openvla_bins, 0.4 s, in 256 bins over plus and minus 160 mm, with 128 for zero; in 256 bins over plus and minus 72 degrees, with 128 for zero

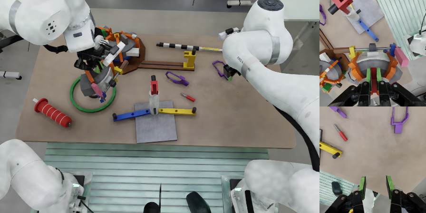R 289 -122 983, -1 44 90, 87 -44 23, 40. L -199 -125 818, 8 48 88, -45 80 -39, 13. Camera 1036, 1 -44 -90

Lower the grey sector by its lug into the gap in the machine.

128 128 128 128 128 128 125 118 41 153 128 114 74 0
